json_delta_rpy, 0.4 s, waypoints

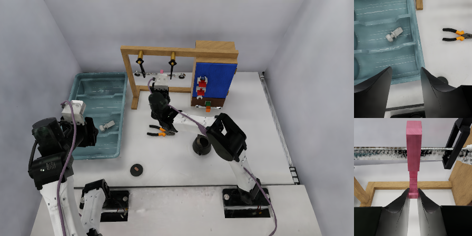R 462 58 217, 100 -6 -3, -6 -100 0, 12. L 190 312 294, 86 -11 -50, -12 -99 1, 46. Camera -167 10 942, 53 -2 -85, -2 -100 1

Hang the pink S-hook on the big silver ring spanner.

{"right": {"position": {"x": 12.5, "y": -0.7, "z": -4.9}, "rotation": {"roll": -1.0, "pitch": 0.7, "yaw": 0.3}, "grip": 0.00}, "left": {"position": {"x": 0.0, "y": 0.2, "z": 0.0}, "rotation": {"roll": 0.1, "pitch": 0.0, "yaw": 0.1}, "grip": 0.50}}
